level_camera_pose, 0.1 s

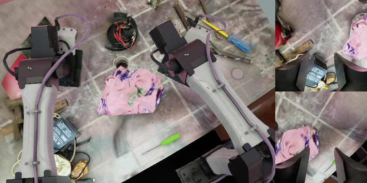R 117 810 268, 20 91 36, 88 0 -48, 49. L -203 817 257, 5 92 39, 99 0 -13, 49. Camera 985, 0 97 25, 100 0 0
R529702317520591536588500452049 L449704314505592539599500487049

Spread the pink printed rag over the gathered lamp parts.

R529702317520591536588500452050 L449704315505591541599500487050
